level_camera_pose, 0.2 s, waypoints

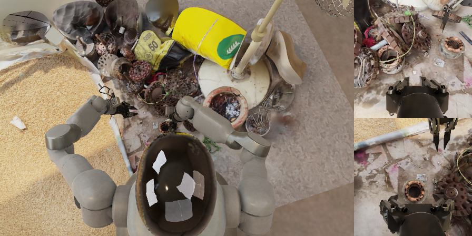R -54 1463 426, -33 94 -1, -4 0 100, 96. L -230 1497 518, 54 82 18, 33 -1 -94, 28. Camera 1552, 0 95 31, 100 0 0
R486866356467594499496500600096 L442874380554582518533499406028

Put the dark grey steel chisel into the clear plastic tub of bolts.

R491862354472596497485498599055 L442874380554582519533499406027
